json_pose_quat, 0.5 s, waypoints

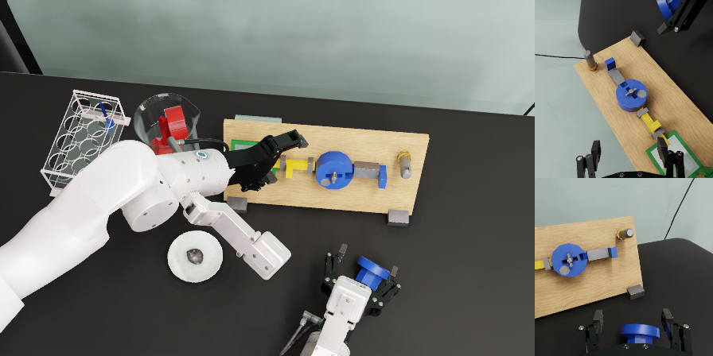R 520 -129 83, 92 -32 -22, -33 -95 1, 70. L 628 6 173, 52 -59 -62, -38 49 -78, 71. Camera 192 -28 1007, 44 6 -90, 13 -99 0
{"right": {"position": [0.520, -0.129, 0.083], "rotation": [0.107, 0.770, -0.126, 0.617], "gripper": 0.070}, "left": {"position": [0.628, 0.006, 0.173], "rotation": [0.162, -0.300, 0.849, -0.404], "gripper": 0.071}}

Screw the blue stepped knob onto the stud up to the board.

{"right": {"position": [0.492, -0.127, 0.038], "rotation": [0.140, 0.759, -0.168, 0.613], "gripper": 0.071}, "left": {"position": [0.627, 0.012, 0.172], "rotation": [0.161, -0.302, 0.848, -0.405]}}
